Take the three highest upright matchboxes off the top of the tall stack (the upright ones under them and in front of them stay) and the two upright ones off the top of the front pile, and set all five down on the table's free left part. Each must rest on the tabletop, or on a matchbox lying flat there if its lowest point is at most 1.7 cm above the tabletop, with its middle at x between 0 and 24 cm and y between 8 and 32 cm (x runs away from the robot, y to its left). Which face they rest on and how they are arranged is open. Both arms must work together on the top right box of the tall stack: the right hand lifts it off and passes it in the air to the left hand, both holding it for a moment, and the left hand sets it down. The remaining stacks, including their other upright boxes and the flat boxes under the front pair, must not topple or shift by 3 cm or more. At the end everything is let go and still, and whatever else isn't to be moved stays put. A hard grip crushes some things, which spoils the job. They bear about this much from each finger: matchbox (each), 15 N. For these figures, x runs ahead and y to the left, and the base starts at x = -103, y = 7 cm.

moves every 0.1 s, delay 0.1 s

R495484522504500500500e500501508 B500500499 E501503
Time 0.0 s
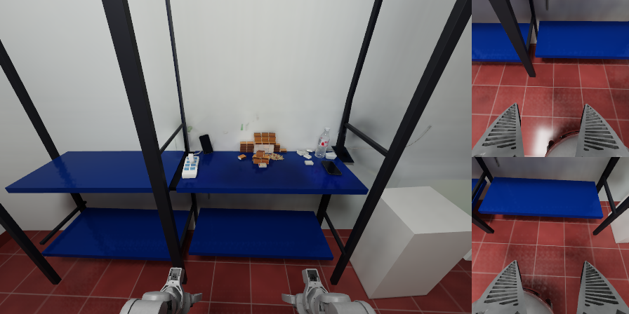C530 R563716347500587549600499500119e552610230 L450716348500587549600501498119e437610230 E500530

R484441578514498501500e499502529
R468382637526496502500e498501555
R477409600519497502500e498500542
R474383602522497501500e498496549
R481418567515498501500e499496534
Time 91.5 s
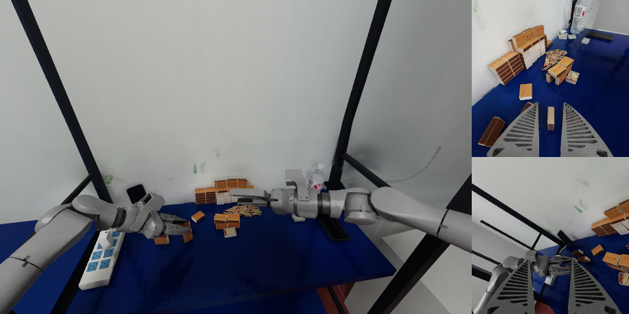C530 R497605368407519531532583546074e618574271 L451652378559567545560500420043e391582256 E500530

hold
hold
hold
hold
hold
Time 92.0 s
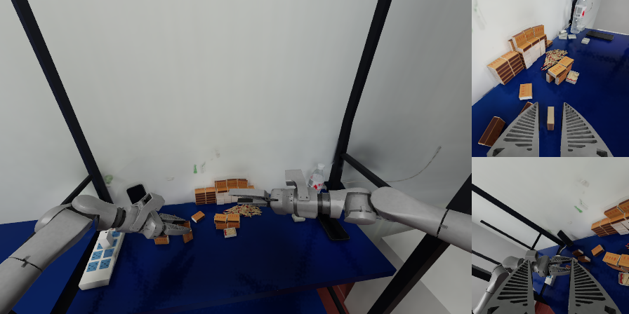C530 R497605368407519531532583546074e618574271 L451652378559567545560500420043e391582256 E500530

hold
hold
hold
hold
hold
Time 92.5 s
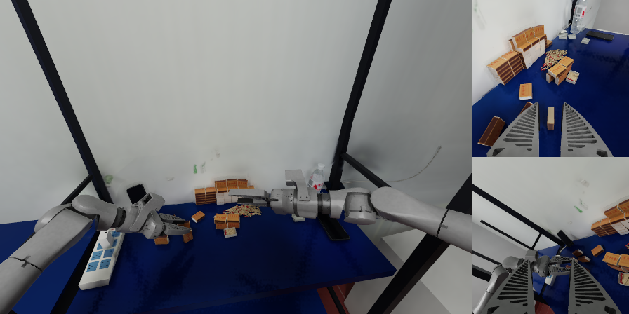C530 R497605368407519531532583546074e618574271 L451652378559567545560500420043e391582256 E500530

done
